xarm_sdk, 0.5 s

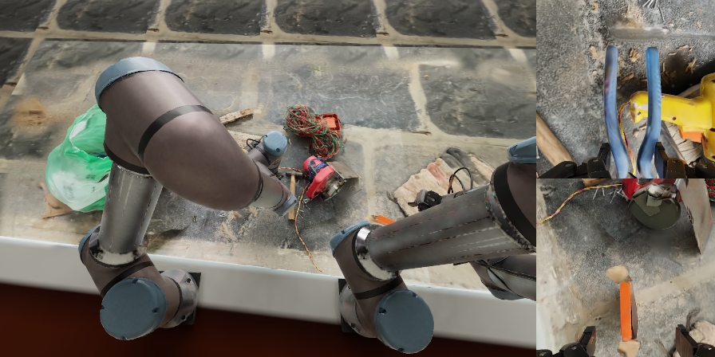R 283 -492 249, 6 16 -98, 92 -39 0, 80. L 467 24 154, 7 10 -99, 63 77 12, 47. Camera 91 -6 1067, 36 2 -93, 4 -100 -1
right.set_servo_cartesian([282.7, -492.0, 249.0, -179.8, -10.0, 67.1])
right.set_gripper_position(779)
left.set_servo_cartesian([467.2, 24.1, 153.9, 173.1, -0.3, 140.5])
left.set_gripper_position(459)

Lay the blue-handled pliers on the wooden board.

right.set_servo_cartesian([282.7, -492.0, 249.1, -179.8, -10.0, 67.1])
right.set_gripper_position(773)
left.set_servo_cartesian([605.6, 158.2, 157.1, 173.1, -0.3, 127.6])
left.set_gripper_position(72)
